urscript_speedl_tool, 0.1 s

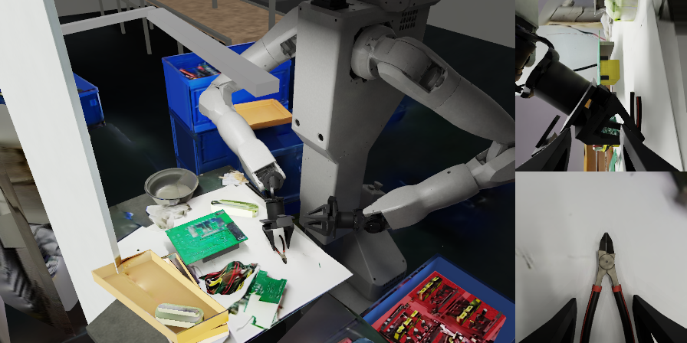R 74 947 962, 14 82 -55, -97 0 -25, 45. L 162 894 1027, -100 5 5, 5 100 0, 40. Camera 964, 0 56 83, 100 0 0

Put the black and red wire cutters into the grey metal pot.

speedl(in_tool([-0.004, -0.004, 0.004, 0.00, 0.00, 0.00]), a=5) # right
rq_move(255) # right
speedl(in_tool([0.000, 0.000, 0.000, 0.00, 0.00, 0.00]), a=5) # left
rq_move(142) # left
